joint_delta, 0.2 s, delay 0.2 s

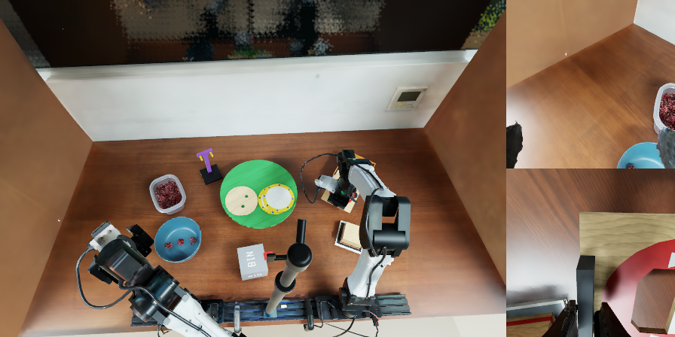R joints -4 108 78 -59 1 -59, 350 -275 75, 2 -1 -100, 83 -56 3, 10. L joints 52 30 60 -56 2 2, 128 397 340, 57 69 -45, 77 -64 1, 90. Camera -106 41 1012, 55 0 -83, -3 -100 -2

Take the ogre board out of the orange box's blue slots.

R498501513494499500499
